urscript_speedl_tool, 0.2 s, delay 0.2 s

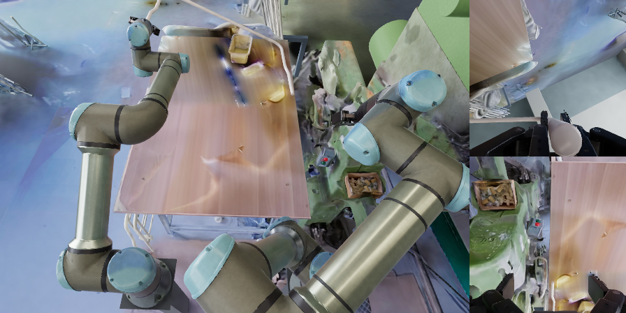R 353 623 533, 1 88 48, -100 -1 2, 88. L -386 735 1208, -16 40 90, -90 -44 3, 18. Camera 1084, 2 83 56, 100 -2 0

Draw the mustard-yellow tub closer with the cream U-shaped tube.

speedl(in_tool([0.000, 0.000, 0.000, 0.00, 0.00, 0.00]), a=5) # right
rq_move(0) # right
speedl(in_tool([0.054, 0.004, 0.024, 0.03, 0.01, -0.07]), a=5) # left
rq_move(255) # left
